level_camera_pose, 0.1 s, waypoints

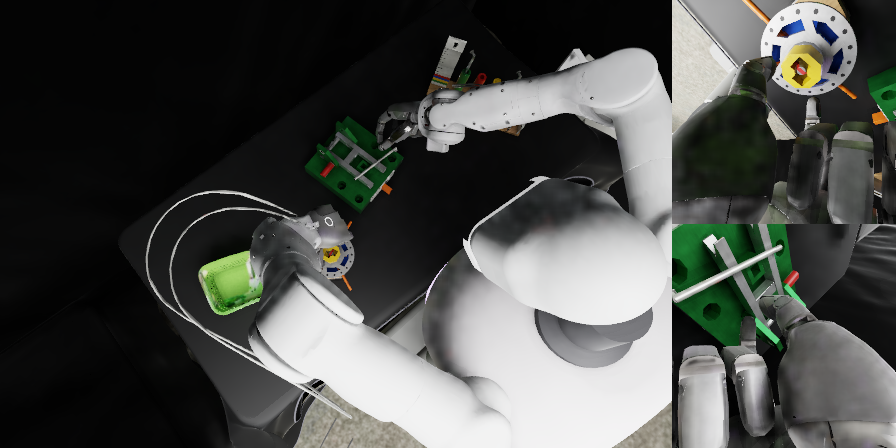R 102 1086 422, -49 74 -46, 2 -52 -86, 15, tips -40 -84 193, -38 -105 193, -22 -78 94, -2 -80 88, 17 -86 79. L -25 1036 146, -11 99 -13, 64 17 75, 51, tips -57 67 193, -56 129 193, -27 82 91, -7 83 86, 12 89 76. Camera 1208, -1 98 20, 100 1 0
R525772356451574454502448414015t500500500i500500500m500500500r500500500l500500500 L494759287489599487564517575051t500500500i500500500m500500500r500500500l500500500

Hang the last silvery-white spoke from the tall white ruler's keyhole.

R525775351477591465532473409016t500499500i500501499 L494759287489598487564517575054t500501500i500499500
